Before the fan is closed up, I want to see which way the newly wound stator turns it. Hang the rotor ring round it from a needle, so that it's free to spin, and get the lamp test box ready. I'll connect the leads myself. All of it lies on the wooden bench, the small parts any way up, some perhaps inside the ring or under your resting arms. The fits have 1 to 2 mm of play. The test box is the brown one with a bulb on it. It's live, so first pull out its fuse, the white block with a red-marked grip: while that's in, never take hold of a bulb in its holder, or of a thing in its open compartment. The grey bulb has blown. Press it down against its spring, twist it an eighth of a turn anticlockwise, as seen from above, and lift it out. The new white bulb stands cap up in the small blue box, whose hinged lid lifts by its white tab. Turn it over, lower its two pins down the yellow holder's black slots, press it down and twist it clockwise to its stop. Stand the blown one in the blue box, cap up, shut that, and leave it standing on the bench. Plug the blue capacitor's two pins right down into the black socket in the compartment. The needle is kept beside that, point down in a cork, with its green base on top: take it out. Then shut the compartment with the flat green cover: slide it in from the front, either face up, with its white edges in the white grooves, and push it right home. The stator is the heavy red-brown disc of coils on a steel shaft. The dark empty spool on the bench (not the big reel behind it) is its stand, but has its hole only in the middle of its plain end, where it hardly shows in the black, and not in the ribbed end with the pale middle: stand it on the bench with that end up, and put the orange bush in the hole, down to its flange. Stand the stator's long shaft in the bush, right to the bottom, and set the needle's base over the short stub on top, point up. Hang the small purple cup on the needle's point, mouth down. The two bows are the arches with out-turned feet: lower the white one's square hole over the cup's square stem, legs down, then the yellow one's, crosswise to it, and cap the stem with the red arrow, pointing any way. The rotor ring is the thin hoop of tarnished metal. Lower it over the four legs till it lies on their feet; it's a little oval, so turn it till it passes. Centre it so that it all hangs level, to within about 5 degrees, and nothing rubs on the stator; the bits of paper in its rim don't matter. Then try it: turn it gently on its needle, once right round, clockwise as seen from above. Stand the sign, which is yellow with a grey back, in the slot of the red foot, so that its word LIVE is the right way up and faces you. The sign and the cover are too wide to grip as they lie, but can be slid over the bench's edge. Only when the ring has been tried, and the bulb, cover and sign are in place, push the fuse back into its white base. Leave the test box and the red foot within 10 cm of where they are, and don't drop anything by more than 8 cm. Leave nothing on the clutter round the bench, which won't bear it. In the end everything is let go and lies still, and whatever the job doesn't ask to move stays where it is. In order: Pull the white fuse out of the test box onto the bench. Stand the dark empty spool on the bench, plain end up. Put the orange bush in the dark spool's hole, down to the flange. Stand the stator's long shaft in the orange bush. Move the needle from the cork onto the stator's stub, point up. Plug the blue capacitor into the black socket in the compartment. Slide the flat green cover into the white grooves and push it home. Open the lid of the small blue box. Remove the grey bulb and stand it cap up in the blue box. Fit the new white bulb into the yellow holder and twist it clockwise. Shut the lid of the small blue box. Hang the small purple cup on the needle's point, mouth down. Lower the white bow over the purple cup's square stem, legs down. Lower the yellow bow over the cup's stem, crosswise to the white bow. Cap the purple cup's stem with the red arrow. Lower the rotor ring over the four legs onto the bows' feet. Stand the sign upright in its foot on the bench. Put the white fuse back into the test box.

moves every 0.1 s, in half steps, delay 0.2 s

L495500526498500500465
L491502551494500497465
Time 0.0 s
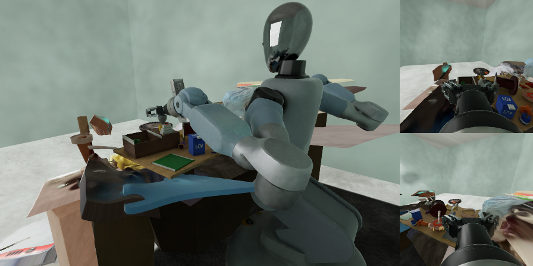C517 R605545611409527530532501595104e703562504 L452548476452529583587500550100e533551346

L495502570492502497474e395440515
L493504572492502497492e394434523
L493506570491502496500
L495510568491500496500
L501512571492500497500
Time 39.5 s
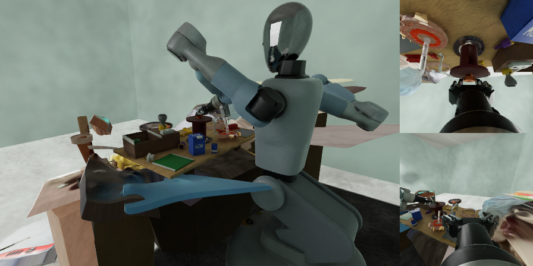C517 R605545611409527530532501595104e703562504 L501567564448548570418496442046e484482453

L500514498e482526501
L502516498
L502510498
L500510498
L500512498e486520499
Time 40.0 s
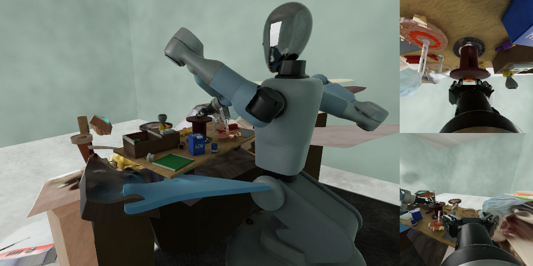C517 R605545611409527530532501595104e703562504 L501569564448548570418496442046e482486454

L500510498e486520499
L503508496
L503508496
L503508496
L503508496
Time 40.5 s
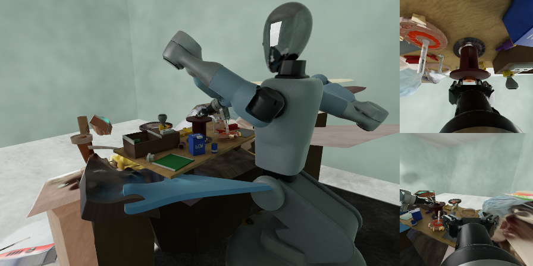C517 R605545611409527530532501595104e703562504 L501569565448548571418496442046e481488454

L503508496
L503508496
L503508496
L503508496498502500527
L503508496498502500527
L501508496498500500524
L501504496498500500508
L502504498
L502504498
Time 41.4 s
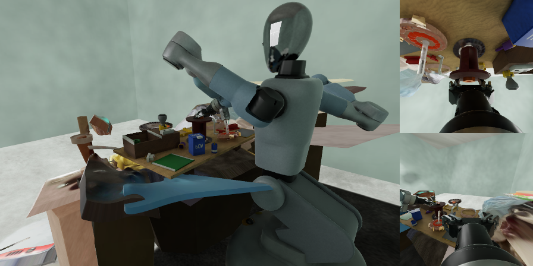C517 R605545611409527530532501595104e703562504 L501570564448548570418495443072e481488454

L502504498
L502504498
R475502493502490502460 L511494484
R450506487504482503460 L520484471
R434510482504476503460e513460539 L523474464500500498500
R433510479503474505471e514452543 L521464465
R438516482502476502483 L518460469504498499500
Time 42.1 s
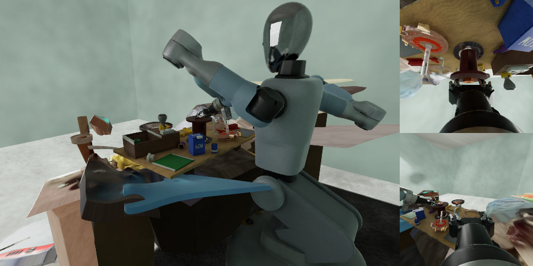C517 R596544608405524520521499598063e703561510 L504569559448550569418495442072e481487451

R436512482502476502492 L496460477510492492500
R432510481503476505500 L472456485513486486500
R436510482503476505500 L462458487513484484500
R437512480502476502500 L465460491513484484500
R435510480502474500500 L463464493513484484500
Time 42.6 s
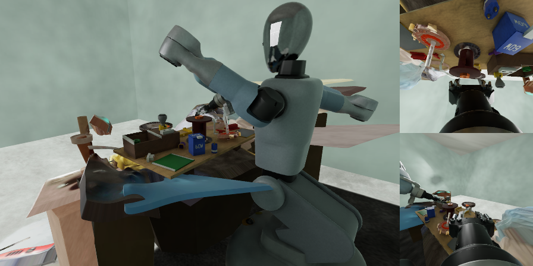C517 R578547603402520500499496600046e704554525 L501561553447551568424506436072e479486441

R437510478502474500500 L462466497513484484500
R439512478502476500500 L462468495512484482500e483526458
R437516476500476498500 L464470495512484480500e483528460
R441516477500476498500 L466472496512484482500
R444518473501476494500 L469474494512484482500
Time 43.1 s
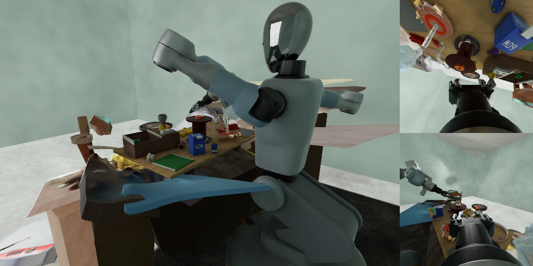C517 R558550596405521476474494596046e698547545 L491554550446555564438525426072e475491430

R442522471500474490500 L469474492510482479500
R450518472500478490500 L472478495510484481500
R454522473501478486500 L476480498509486485500
R452528465499476484500 L479484494506488487500
R460522472499482486500 L484484497506490491500
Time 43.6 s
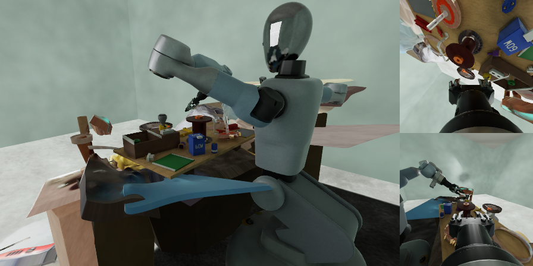C517 R544556587415530456453497588046e687538563 L484551548447560560453539421072e473495424

R467528471497482481500 L490488500505494497500
R462532464498478475500 L496492501
R474520475499484484500 L496492501
R480522478501486484500 L496492501
R475532469503482474500 L498492502
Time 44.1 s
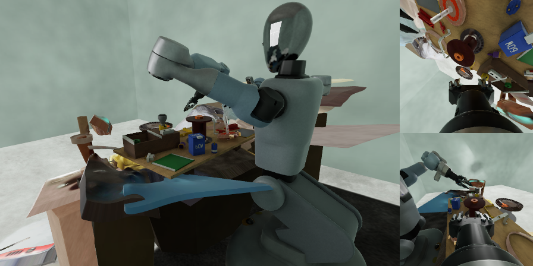C517 R535561579429541443440506580046e674529576 L483550547447560559457541420072e472496423

R473532458506478469500 L498494502
R480528466508482469500 L498496502
R485522471513484472500 L498496502
R491520472517482473500
R496514479521484473500 Le496510497
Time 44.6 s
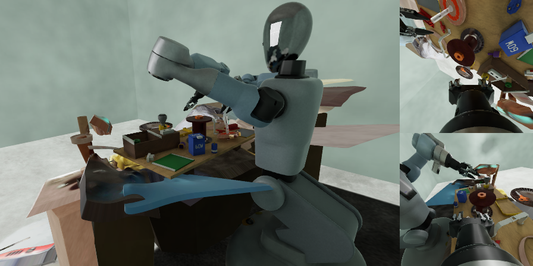C517 R530571569454563437430519569046e658519585 L483549547447560560457542420072e472496423

R499510486523488476500 Le496510499
R502502490526488478500 L502504498
R505502495529488477500e450430497
R506498499529488477500e447416490
R509498508529490477500
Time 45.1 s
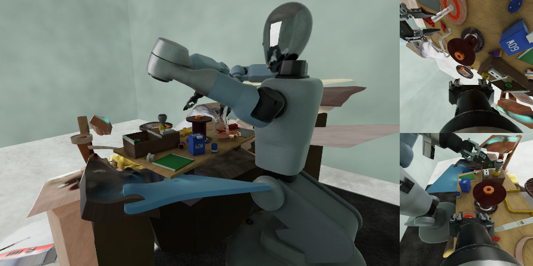C517 R530573566475581448427520566046e645508588 L483549547446560560457542420072e472496423

R509494518527492476500
R508490522525492474500
R505488525521492475500e434412463
R504486523514494480500e441416458
R505488525513498484500
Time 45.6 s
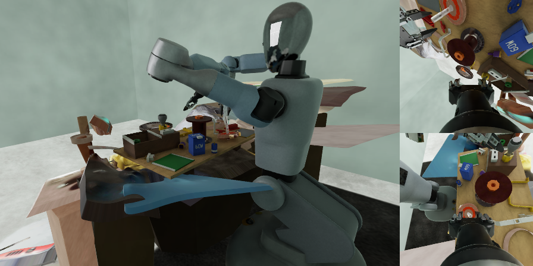C517 R532572569499594466426522563046e630491584 L483549547447560560457542420072e472497423

R502492521510498488500
R501492514508498491500
R502492513505498493500e470454464
R502492513505498493500e467448457
R503492519508498491500
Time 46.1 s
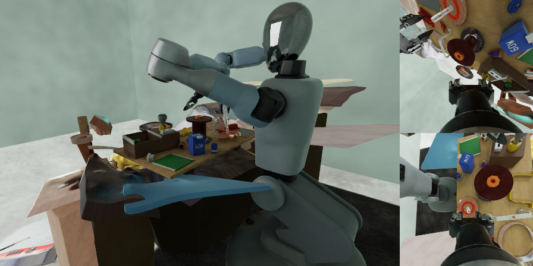C517 R534570573511596473426526562046e620479577 L483549547447560560457542420072e472497423

R503494515505498493500
R501498508e483480481
Re491484484
hold
hold
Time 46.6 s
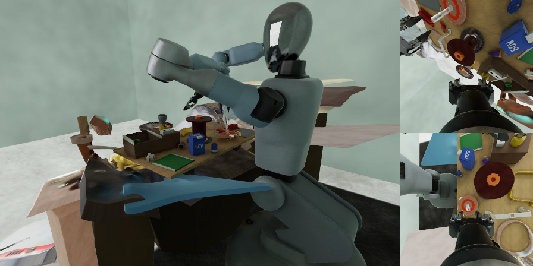C517 R534569575516596477427527562046e615472571 L483549547447560560457542420072e472497423

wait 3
R501512496
R503526492
R509544485
R512554482e486486485
R514556480e482480478
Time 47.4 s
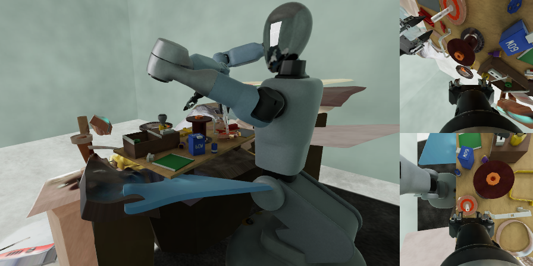C517 R534575574514596477427526563046e614472571 L483549547447560560457542420072e472497423

R517554485500500498500
R510534490
R510530488e484492489
R506534489e481488484
R512534490
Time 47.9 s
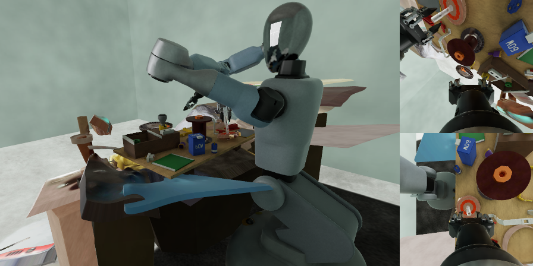C517 R536585571514596477427526563046e612471570 L483549547447560560457542420072e472497423

R508528491
R506524491
R505520493e485494491
R505516493e484490487
R507510497
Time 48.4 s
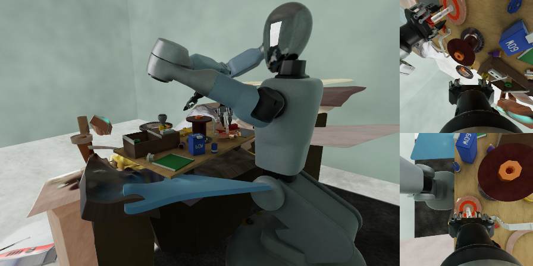C517 R536591570514596477427526563046e609470568 L483549547447560560457542420072e472497423

R505510497
R503510496
R503512494
R503514494e487496492
R505510495e487494492
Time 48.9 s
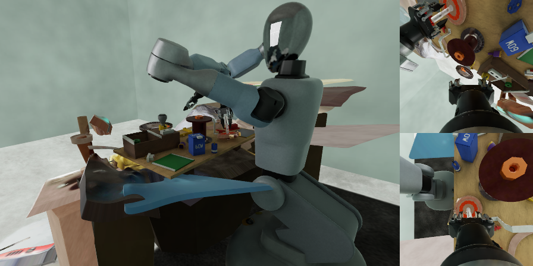C517 R537593569514596477427526563046e607469567 L483549547447560560457542420072e472497423

R504504499
R502500498500500500460
R500500498498500500460
R500500498498500500466
R502502498500500500485
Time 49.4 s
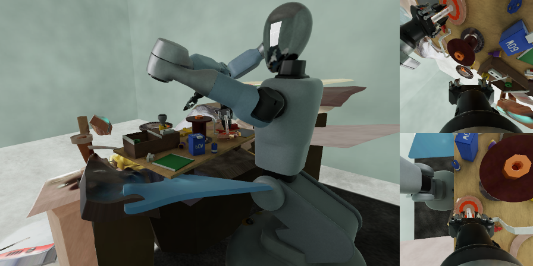C517 R537594569515596477427526563015e606468566 L483549547447560560457542420072e472497423

R502502498500500500487
R502502498500500500486
R500502498500500500487
R500500498
R500500498
R500502498
R500502498
R500492500
R500482500
R500468500
R496454499
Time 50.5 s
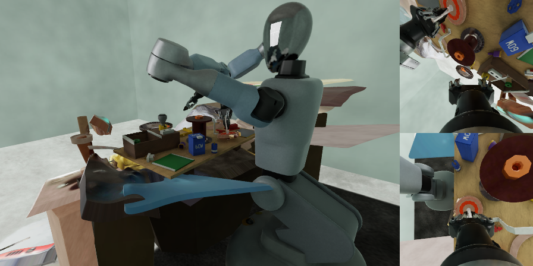C517 R538594569515596476427527563015e607468566 L483549547447560560457542420072e472497423

R491448502
R489448502
R489456502e503478474
R489462502e498480475
R493474503
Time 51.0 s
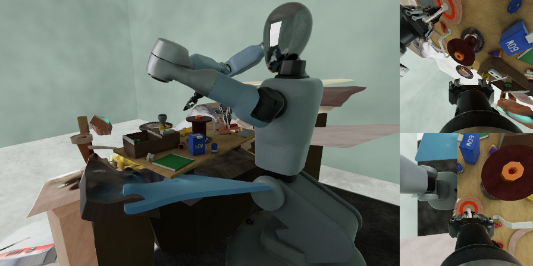C517 R538585568516596476427527562015e609465563 L483549547447560560457542420072e472497423

R493482503
R492486501
R492488501
R492488501
R492488501
R494490501
